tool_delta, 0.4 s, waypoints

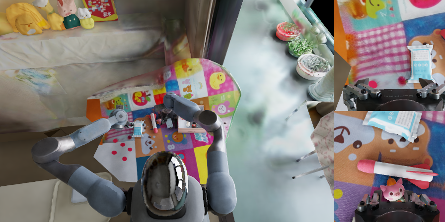R -78 1329 684, -27 96 -1, -35 -9 93, 46. L -315 1196 578, -14 95 27, 99 13 5, 102. Camera 1348, -2 86 50, 100 2 0

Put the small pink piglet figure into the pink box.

R503501483500500500454 L500500500500500500501
